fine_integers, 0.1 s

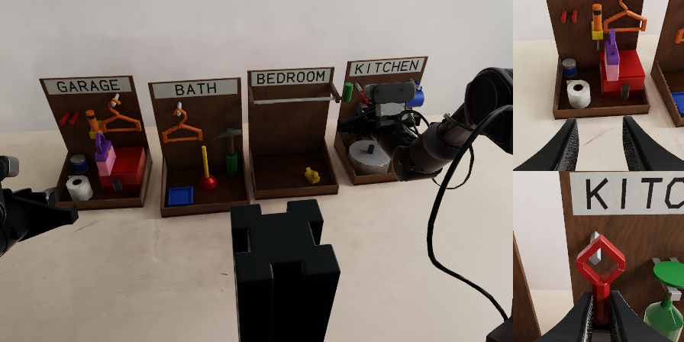R 551 -289 148, 98 7 -17, 7 -100 0, 11. L 297 287 178, 92 -4 -38, -3 -100 2, 31. Camera -132 -8 579, 76 -5 -65, -7 -100 0
55119,-28910,14778,-23642,-750,-19963,1069,29682,28677,17817,25812,-293,17329,3141

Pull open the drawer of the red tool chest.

55554,-28602,14592,-23684,-844,-19815,0,34382,26270,13614,26430,-250,16008,3154
